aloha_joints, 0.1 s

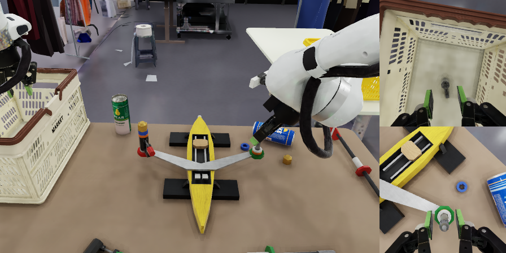R joints 12 3 6 -132 39 156 -64, 574 -199 103, 31 38 -87, 76 -65 0, 41. L joints -12 2 19 -115 4 137 -12, 642 489 198, 31 10 -95, 29 -96 -1, 43. Camera -93 -8 585, 83 1 -56, 2 -100 2
[-0.210, 0.041, 0.326, -2.006, 0.064, 2.390, -0.201, 0.49, 0.214, 0.048, 0.100, -2.304, 0.678, 2.725, -1.110, 0.47]

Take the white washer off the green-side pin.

[-0.210, 0.041, 0.326, -2.006, 0.064, 2.390, -0.201, 0.48, 0.214, 0.053, 0.101, -2.297, 0.685, 2.726, -1.115, 0.47]
